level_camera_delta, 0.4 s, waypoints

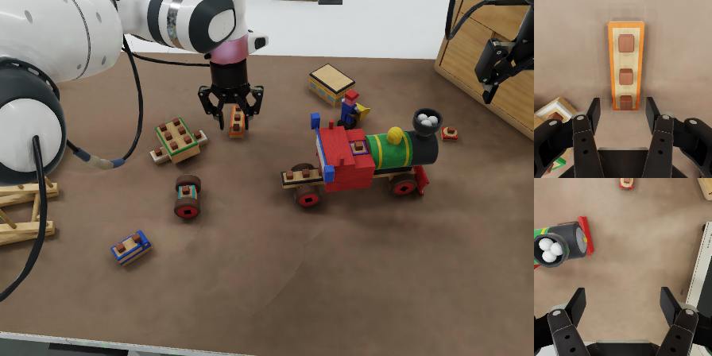R 367 452 494, 1 100 0, 100 -1 -4, 80. L -100 672 677, -1 99 -15, 100 0 -5, 54. Camera 703, -3 79 61, 100 4 0

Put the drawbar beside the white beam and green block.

R500500500500500500499 L502516501500500500499
